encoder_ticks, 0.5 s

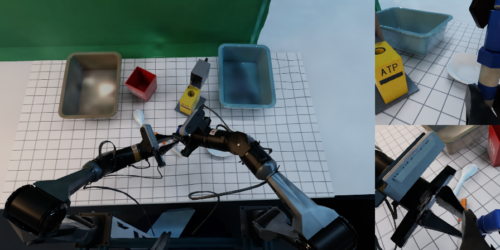R joints 27 80 -54 57 33 -60, 282 -19 210, 35 73 -58, 82 -54 -19, 27. L joints -26 95 -33 52 -53 -24, 274 1 139, 36 -89 -26, -93 -38 0, 16. Camera 73 -32 878, 33 -2 -94, -3 -100 1
2358,2963,1428,2693,2426,1367,27,1750,3125,1677,2641,1448,1774,16

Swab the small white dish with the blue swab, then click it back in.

2361,2971,1432,2703,2421,1360,0,1750,3125,1677,2641,1448,1774,0
